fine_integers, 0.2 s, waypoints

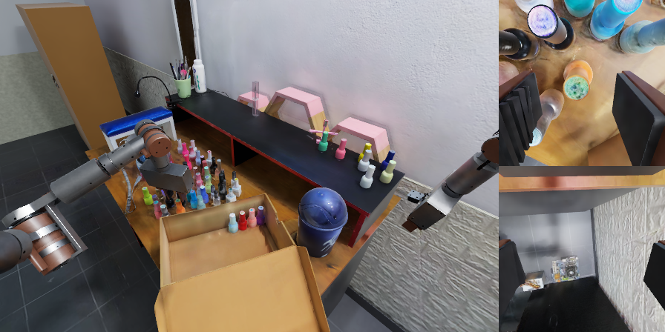R 579 -459 167, 27 -1 -96, 60 -78 18, 72. L 737 250 100, 16 -4 -99, -27 -96 0, 41. Base. Head 0 37. Camera 149 -1 676, 80 0 -61, 0 -100 0
57929,-45947,16670,28498,9927,3834,7200,73709,24991,10030,30792,-4270,2626,4138,0,0,0,4,6523

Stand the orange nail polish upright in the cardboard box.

57926,-45958,16660,28495,9927,3844,7200,73665,24962,8636,30787,-4243,2652,3852,0,0,4,0,6525
